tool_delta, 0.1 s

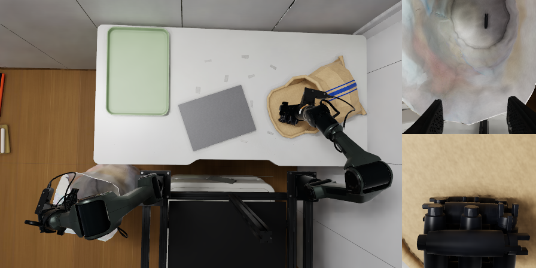R 451 1048 136, 5 98 19, 98 -1 -21, 99. L -430 1037 -251, -10 99 -10, 26 12 96, 43. Camera 1116, 6 100 4, 100 -6 0

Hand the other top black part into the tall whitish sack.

R500500500500500500496 L500500500500500500501
